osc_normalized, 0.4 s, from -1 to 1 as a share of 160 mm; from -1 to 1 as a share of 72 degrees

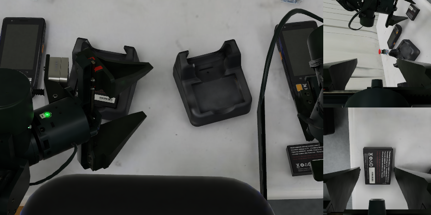R 393 -210 24, 0 0 -100, 99 13 0, 58. L 387 40 197, 55 -80 -22, -24 11 -97, 83. Camera -9 4 849, 50 1 -87, 2 -100 0

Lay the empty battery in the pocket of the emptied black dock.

[-0.001, 0.001, -0.001, 0.000, 0.000, 0.000, -0.29, 0.000, 0.000, 0.000, 0.000, 0.000, 0.000, -1.00]
